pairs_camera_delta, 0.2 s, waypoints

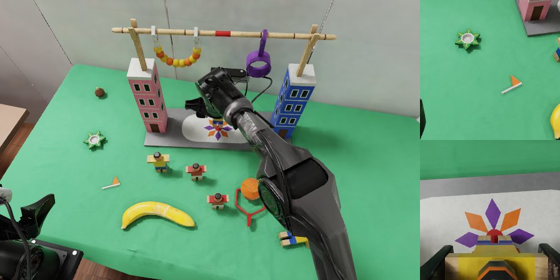R 23 -74 773, 6 16 99, 100 7 -7, 57. L -341 102 501, 18 -36 91, 98 15 -13, 100. Camera 724, 0 -51 -86

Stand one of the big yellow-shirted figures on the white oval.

R: position x=+6 y=-3 z=+7 rotation rx=-1.3 ry=-2.6 rz=-2.1 grip=-41 | L: position x=+0 y=+0 z=+0 rotation rx=+0.0 ry=+0.1 rz=+0.0
